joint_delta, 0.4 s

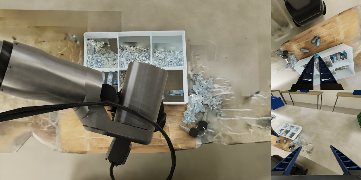R joints 50 -45 -71 -130 63 -66 51, 241 -413 239, 75 31 -59, 39 -92 0, 101. L joints -111 35 -94 -115 -85 -65 9, 262 -4 69, 1 1 -100, 36 93 1, 13. Camera 190 -2 893, 15 0 -99, 2 -100 0

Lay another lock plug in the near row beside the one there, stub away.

L507579464486499487420487
